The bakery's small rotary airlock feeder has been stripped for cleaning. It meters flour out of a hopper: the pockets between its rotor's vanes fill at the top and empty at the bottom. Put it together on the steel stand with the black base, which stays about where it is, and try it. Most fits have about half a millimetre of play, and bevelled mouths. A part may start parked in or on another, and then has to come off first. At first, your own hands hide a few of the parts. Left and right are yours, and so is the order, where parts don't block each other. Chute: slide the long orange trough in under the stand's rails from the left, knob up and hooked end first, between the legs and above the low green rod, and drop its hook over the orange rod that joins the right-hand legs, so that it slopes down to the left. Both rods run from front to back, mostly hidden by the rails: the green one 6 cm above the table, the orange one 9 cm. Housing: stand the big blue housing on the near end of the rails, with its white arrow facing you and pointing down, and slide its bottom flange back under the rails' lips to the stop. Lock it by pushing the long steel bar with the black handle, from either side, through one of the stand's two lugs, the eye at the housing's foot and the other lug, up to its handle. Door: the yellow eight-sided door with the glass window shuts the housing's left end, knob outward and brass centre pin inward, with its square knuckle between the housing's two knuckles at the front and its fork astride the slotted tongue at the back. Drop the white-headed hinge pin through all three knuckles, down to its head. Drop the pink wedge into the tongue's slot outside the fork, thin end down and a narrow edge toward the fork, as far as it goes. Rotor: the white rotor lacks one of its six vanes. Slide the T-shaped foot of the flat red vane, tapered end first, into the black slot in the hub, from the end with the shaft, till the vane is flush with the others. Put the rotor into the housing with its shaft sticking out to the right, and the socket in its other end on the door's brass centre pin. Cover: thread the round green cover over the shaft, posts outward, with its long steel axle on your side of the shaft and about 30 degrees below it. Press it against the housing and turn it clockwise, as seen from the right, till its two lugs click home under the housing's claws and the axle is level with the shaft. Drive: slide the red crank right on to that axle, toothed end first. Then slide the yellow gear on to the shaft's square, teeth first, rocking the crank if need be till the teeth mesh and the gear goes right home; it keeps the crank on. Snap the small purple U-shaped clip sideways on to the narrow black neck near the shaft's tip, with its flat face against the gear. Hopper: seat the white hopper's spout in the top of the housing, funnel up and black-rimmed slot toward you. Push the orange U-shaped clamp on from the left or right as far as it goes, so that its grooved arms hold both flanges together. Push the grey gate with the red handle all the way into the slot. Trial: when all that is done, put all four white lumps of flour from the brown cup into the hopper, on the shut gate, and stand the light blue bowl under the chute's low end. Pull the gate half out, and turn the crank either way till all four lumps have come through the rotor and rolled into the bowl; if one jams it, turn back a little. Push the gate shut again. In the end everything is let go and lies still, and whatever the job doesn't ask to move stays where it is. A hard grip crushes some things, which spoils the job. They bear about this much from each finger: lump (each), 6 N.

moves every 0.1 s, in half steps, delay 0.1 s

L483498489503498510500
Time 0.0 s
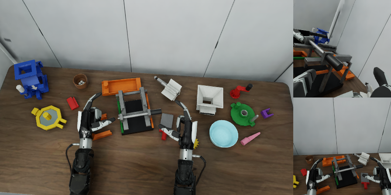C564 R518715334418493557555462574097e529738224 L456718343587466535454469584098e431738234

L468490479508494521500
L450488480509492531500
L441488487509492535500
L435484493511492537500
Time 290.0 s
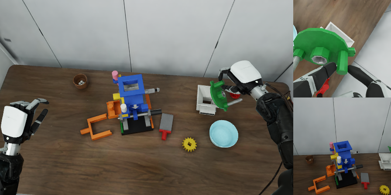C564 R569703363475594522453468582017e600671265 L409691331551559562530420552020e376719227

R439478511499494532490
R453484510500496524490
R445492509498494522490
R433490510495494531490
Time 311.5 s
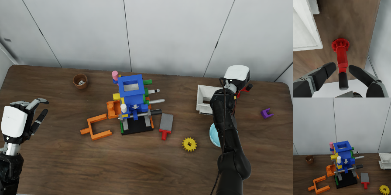C564 R595732376550587499518491598020e568698282 L409691331551559562530420552021e376719227

R516524499500500498515
R520532498500500500509
R522534496
R516528497e480516500
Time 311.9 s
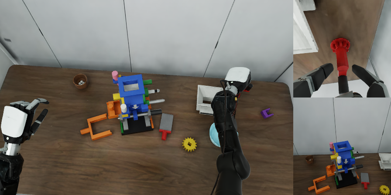C564 R598736375551586499518490598032e567699282 L409691331551559562530420552021e376719227

R510522499e476516502
R502522500503502506500
R506518499
R506510499500500500464
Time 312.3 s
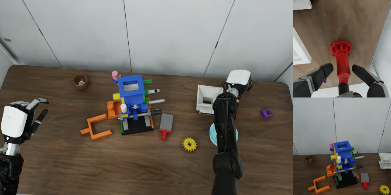C564 R600740375550587499518491598032e564701282 L409691331551559562530420552021e376719227

R504502500500500500464
R500498502502500500485
R500500502502500500485
R500498502502500500485
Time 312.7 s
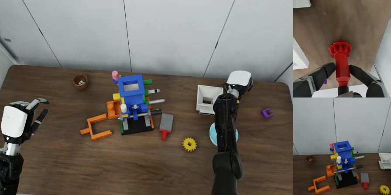C564 R600741375550586498519491598020e564701282 L409691331551559562530420552021e376719227

R500478502
R500458502
R500446504
R508436503e506498499
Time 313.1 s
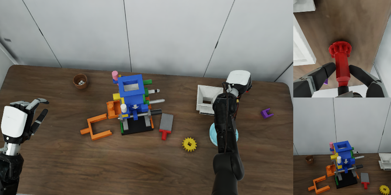C564 R599739375549587498519492598021e564701282 L409691331551559562530420552021e376719227

R508456503e500500500
R500482502
hold
hold
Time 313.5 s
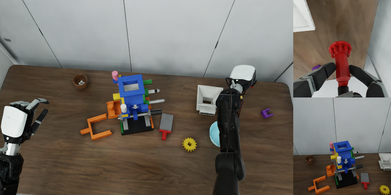C564 R600731375550586499519490598021e565700282 L409691331551559562530420552021e376719227

hold
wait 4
R496468498505500512490
R490438495510502525490
R482424502517500531490
